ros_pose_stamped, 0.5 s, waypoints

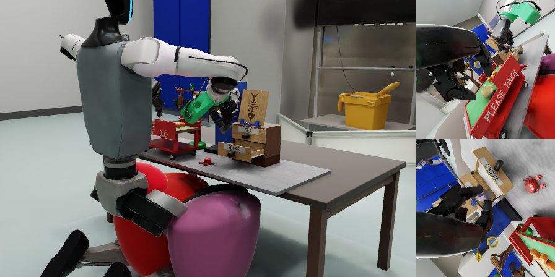R 338 -72 132, 45 -29 -84, 27 95 -18, 17, tips 5 74 131, 3 101 124, -42 41 60. L 245 192 158, 49 7 -87, -15 99 0, 51, tips 1 -54 132, -3 -115 128, -42 -40 59. Camera -521 -933 352, 66 72 -20, 74 -67 0
right_pose: {position: {x: 0.3379, y: -0.0723, z: 0.1316}, orientation: {x: 0.111, y: 0.954, z: -0.121, w: 0.251}}
right_gripper: {position: 0.0173}
right_thumb: {thumb_x: 0.0052, thumb_y: 0.0739, thumb_z: 0.1306}
right_index: {index_x: 0.0026, index_y: 0.1010, index_z: 0.1243}
right_middle: {middle_x: -0.0422, middle_y: 0.0413, middle_z: 0.0597}
left_pose: {position: {x: 0.2447, y: 0.1925, z: 0.1581}, orientation: {x: -0.071, y: 0.963, z: 0.019, w: 0.258}}
left_gripper: {position: 0.0510}
left_thumb: {thumb_x: 0.0007, thumb_y: -0.0541, thumb_z: 0.1321}
left_index: {index_x: -0.0028, index_y: -0.1152, index_z: 0.1278}
left_middle: {middle_x: -0.0423, middle_y: -0.0404, middle_z: 0.0590}

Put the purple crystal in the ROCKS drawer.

right_pose: {position: {x: 0.3567, y: -0.1296, z: 0.1148}, orientation: {x: 0.054, y: 0.927, z: -0.155, w: 0.338}}
right_gripper: {position: 0.0000}
right_index: {index_x: 0.0025, index_y: 0.1013, index_z: 0.1244}
left_pose: {position: {x: 0.2445, y: 0.1924, z: 0.1580}, orientation: {x: -0.071, y: 0.964, z: 0.018, w: 0.257}}
left_gripper: {position: 0.0572}
left_thumb: {thumb_x: 0.0008, thumb_y: -0.0546, thumb_z: 0.1321}
